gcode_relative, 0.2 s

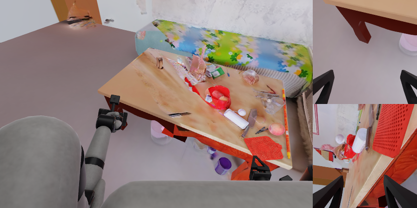R 384 -416 46, 98 -19 -10, -15 -26 -95, 53. L 586 277 133, 72 12 -69, -3 -98 -20, 89. Base. Camera 64 60 762, 70 0 -72, 0 -100 1

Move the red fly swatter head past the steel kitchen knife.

T1 G91 G1 X-12.2 Y-9.9 Z-10.0 A5.7 B-2.8 C-2.7 S52.7
T2 G91 G1 X0.0 Y0.0 Z0.0 A0.0 B0.0 C0.0 S89.3
